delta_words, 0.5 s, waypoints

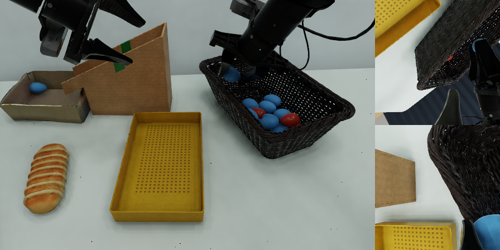R 82 291 477, -32 87 38, 92 37 -9, 37. L -98 191 423, 75 63 21, 26 -57 78, 64. Camera 416, -2 66 75, 100 2 0

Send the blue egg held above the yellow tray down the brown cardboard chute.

R left 102 up 64 near 66 tipaway 9 ccw 18 tipleft 19 close 11 L right 17 down 11 near 31 tipnear 9 ccw 7 tipright 14 close 1
